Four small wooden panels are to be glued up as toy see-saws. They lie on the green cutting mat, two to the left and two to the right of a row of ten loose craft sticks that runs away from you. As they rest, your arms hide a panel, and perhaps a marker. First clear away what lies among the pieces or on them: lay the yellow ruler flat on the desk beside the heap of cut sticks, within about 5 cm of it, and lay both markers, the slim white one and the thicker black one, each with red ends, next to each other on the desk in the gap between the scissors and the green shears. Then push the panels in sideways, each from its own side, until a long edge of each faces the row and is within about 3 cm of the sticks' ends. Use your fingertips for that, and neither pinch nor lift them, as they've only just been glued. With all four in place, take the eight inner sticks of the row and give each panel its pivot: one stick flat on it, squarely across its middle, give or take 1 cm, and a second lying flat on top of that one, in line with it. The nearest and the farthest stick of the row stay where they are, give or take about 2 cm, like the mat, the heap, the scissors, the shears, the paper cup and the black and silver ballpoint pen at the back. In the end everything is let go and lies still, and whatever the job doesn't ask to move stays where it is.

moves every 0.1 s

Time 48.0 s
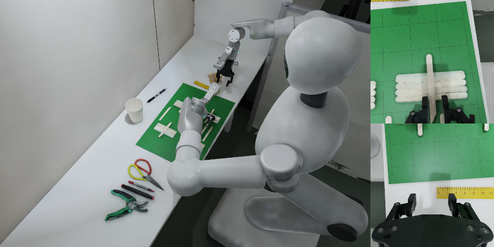C553 R548761512482594471585500447049e635676515 L528773464528582550587500451019e503703353

L481502453
L484507460
L488509471500501500500
L495506486
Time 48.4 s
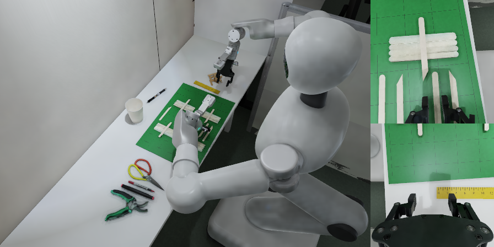C553 R548761512482594471585500447049e635676515 L522775450528582550587501450019e502701340

L499503494
hold
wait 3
L500505500
L500510500
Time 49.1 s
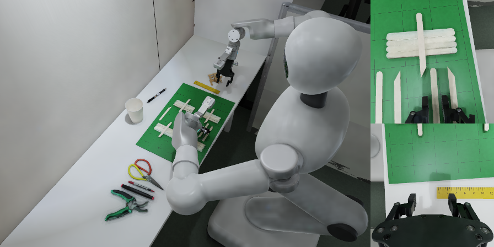C553 R548761512482594471585500447049e635676515 L522777449528582550587501450019e503701339

L500511500
L500509500
L500507500500500501487
L500507498499500501487
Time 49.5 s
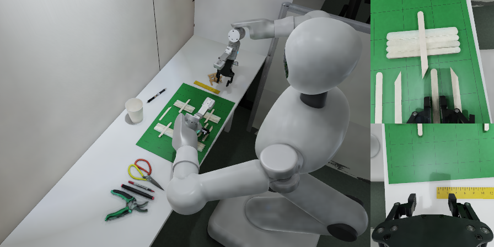C553 R548761512482594471585500447049e635676515 L522778450527581551587502450013e503702340

L501506496498500499493
L501506496
L501494497
L502483496
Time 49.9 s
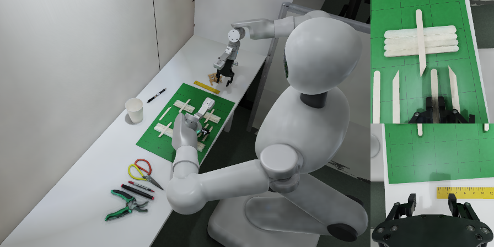C553 R548761512482594471585500447049e635676515 L522778449528582550587501450008e503702340

L507481516
L512485535501499501500
L518493546
L519498548501499500500
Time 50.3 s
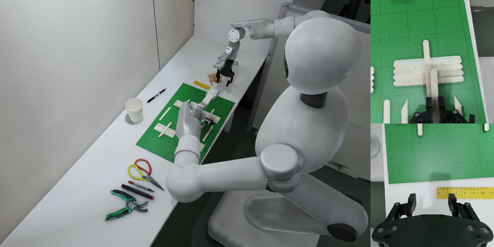C553 R548761512482594471585500447049e635676515 L527773462527582550587501451008e503702351

L516503539
L512506529
L505508514
L502509505e504510505
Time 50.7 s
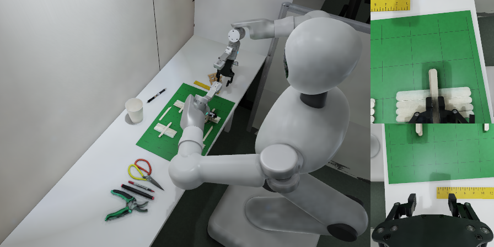C553 R548761512482594471585500447049e635676515 L531776472527582551587502451008e505705361

L499506501e503508500
hold
hold
hold
hold
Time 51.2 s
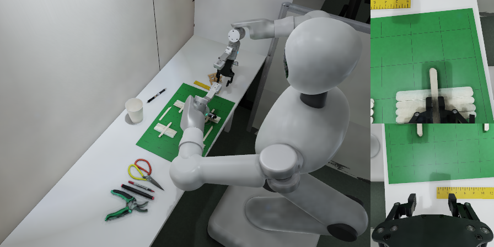C553 R548761512482594471585500447049e635676515 L531777472527582551587501451008e505707361

L500499500499499500511
L500499500499499500511
L500493500500500500508
L501487500
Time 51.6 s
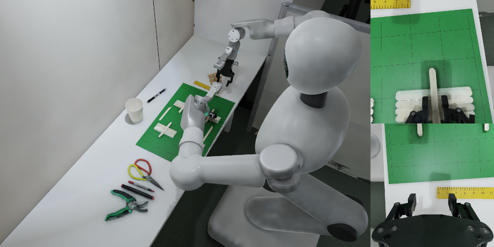C553 R548761512482594471585500447049e635676515 L531776472527582550587501452018e505706360

L484486489
L469489478
L455498470500500501500
L455504468
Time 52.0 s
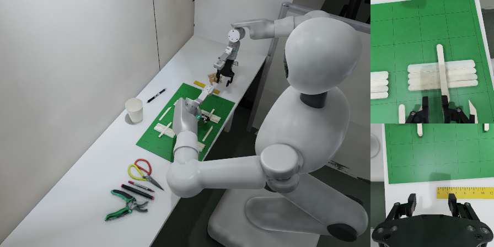C553 R548761512482594471585500447049e635676515 L520773463528582550587501450018e503702353

L461508473
L470509480
L485506490
L493502497
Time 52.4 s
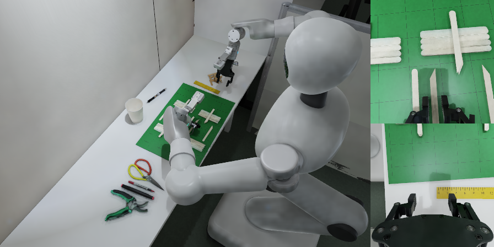C553 R548761512482594471585500447049e635676515 L510776456527582550587501451018e502701347

hold
hold
L499505500
L499510500
L499511500
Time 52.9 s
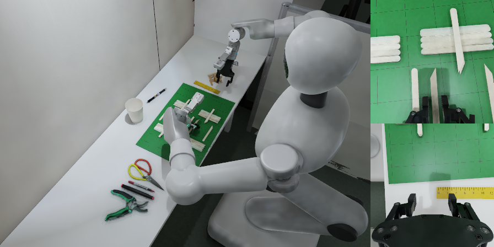C553 R548761512482594471585500447049e635676515 L510778456528582550587501451018e502701347

L500509500
L499506500500500500488
L500506499499500500488
L501506497499500500493
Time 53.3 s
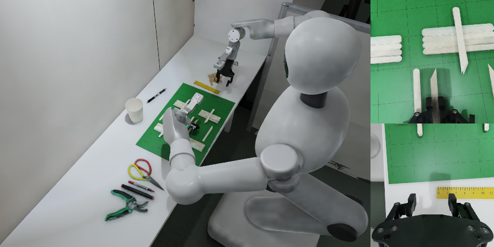C553 R548761512482594471585500447049e635676515 L510779457527582551587502451008e502702348

L501505497
L501494497
L502483497
L499481481
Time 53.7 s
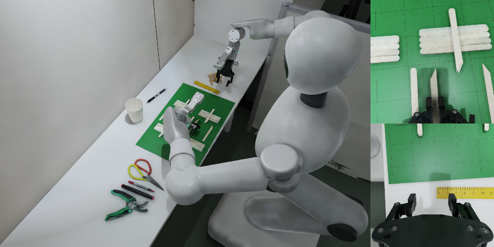C553 R548761512482594471585500447049e635676515 L510776455528582550587501450008e502700345

L497486465
L496496451
L497501447
L498504456
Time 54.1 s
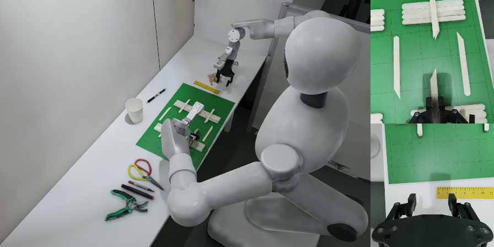C553 R548761512482594471585500447049e635676515 L509774437527582550587501450008e504697329

L499507468
L501508484
L500510494
L501506499
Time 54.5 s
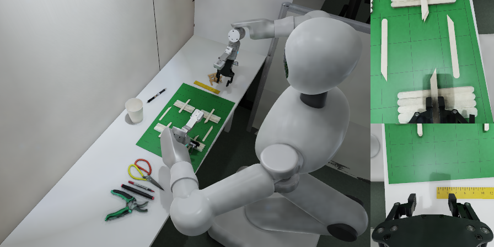C553 R548761512482594471585500447049e635676515 L509777431528582550587501450008e505697323

L500503500
hold
hold
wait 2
L499500500500500500511
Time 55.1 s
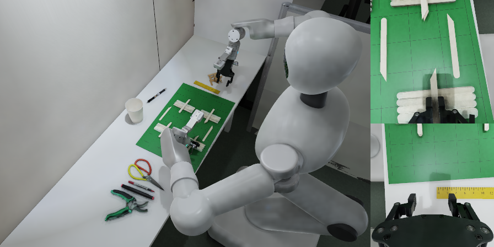C553 R548761512482594471585500447049e635676515 L509777431528582550587501450009e505697323

L499499500500500500511
L500493500500500500508
L499487500
L496485522
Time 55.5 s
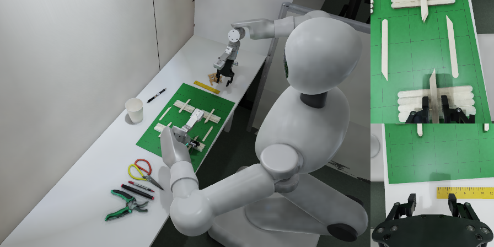C553 R548761512482594471585500447049e635676515 L509775430528582550587501450018e505696323

L492488544
L492495558
L490501561
L492505550
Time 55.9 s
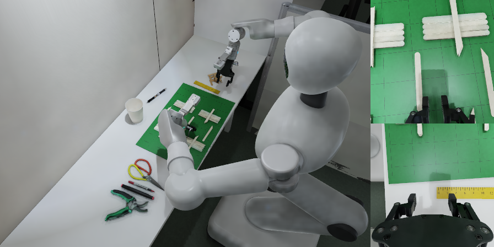C553 R548761512482594471585500447049e635676515 L505774453527582550587501450018e502699343

L494507538
L497504519
L500501506
hold
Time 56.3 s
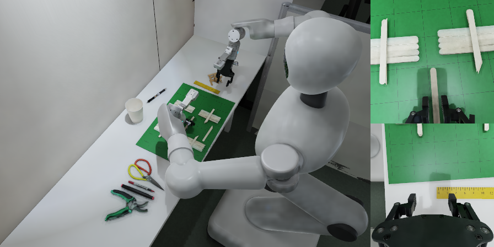C553 R548761512482594471585500447049e635676515 L504776460527582550587501451018e502700352

hold
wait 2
L500504500
L500509501
L500511500
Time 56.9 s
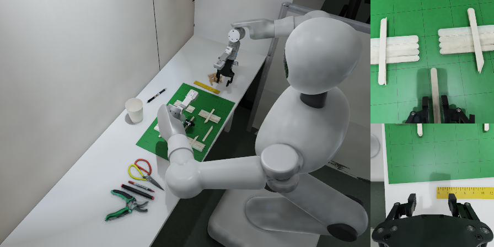C553 R548761512482594471585500447049e635676515 L504777460528582550587501450018e502701352

L500510499
L500507499499500500488
L500506499499500500488
L501506498499500499493
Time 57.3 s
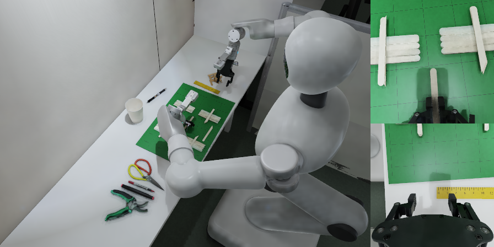C553 R548761512482594471585500447049e635676515 L504779461528582551587501450008e503702353

L501505497
L501494497
L501483497
L504481478
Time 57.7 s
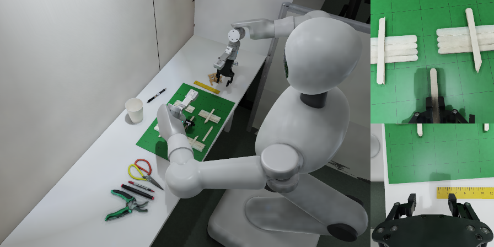C553 R548761512482594471585500447049e635676515 L505775459529582550587500450008e502700350

L506485459
L508495443
L510499439
L508505449
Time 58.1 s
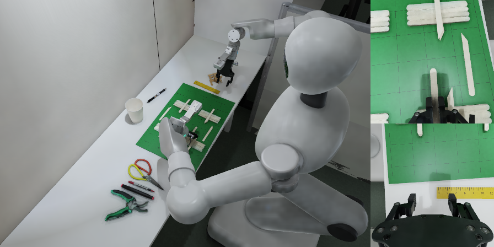C553 R548761512482594471585500447049e635676515 L508773438528582550587500450008e503697330

L507507462
L504509481
L502510493
L501506499
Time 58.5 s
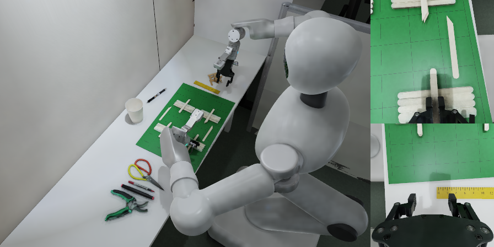C553 R548761512482594471585500447049e635676515 L509776431528582550587500450008e505697323

L500503500
hold
hold
hold
hold
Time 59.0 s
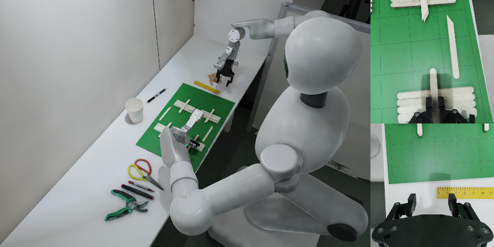C553 R548761512482594471585500447049e635676515 L509776431528582550587500450008e505697323

L500500499500500501511
L500500499500500501511
L500493499500500500508
L500487500
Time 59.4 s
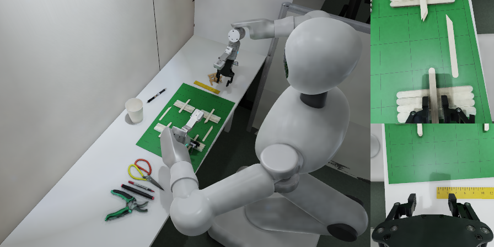C553 R548761512482594471585500447049e635676515 L509775430528582550587500450018e505696323

L490474499500500500527
L481465497500501500527
L467453496501500501518
L463446494
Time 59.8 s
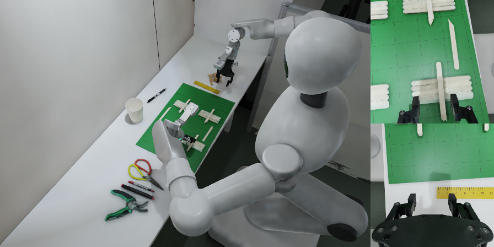C553 R548761512482594471585500447049e635676515 L502761428530582548586499449044e505691322

L459442494501500502500
L460443494501501502500
L462445495
L466449496502501501500
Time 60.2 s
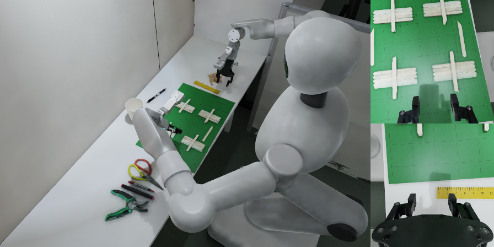C553 R548761512482594471585500447049e635676515 L487740424530582548585499447044e505683322

L474460498
L480471499
L490485499
L496494500e500492501
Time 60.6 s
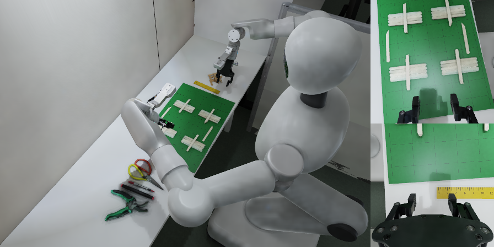C553 R548761512482594471585500447049e635676515 L481730424530582549585500447044e504679324

Le500494501
hold
hold
hold
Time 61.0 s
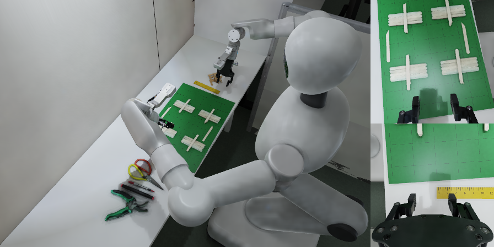C553 R548761512482594471585500447049e635676515 L481730423530582549585501447044e504678324

hold
hold
hold
hold
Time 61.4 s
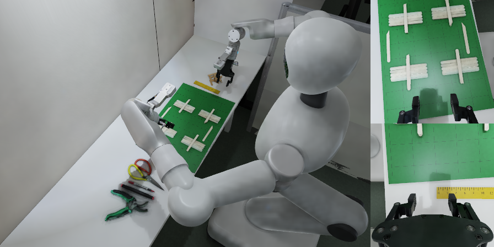C553 R548761512482594471585500447049e635676515 L481730424530582549585501447044e504678324

hold
hold
hold
hold
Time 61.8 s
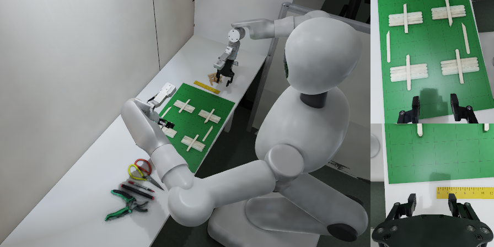C553 R548761512482594471585500447049e635676515 L481730424530582549585501447044e504678324

hold
hold
hold
hold
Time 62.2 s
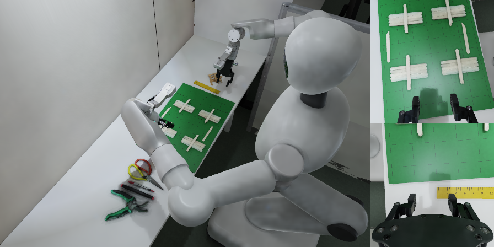C553 R548761512482594471585500447049e635676515 L481730424530582549585501447044e504678324

done
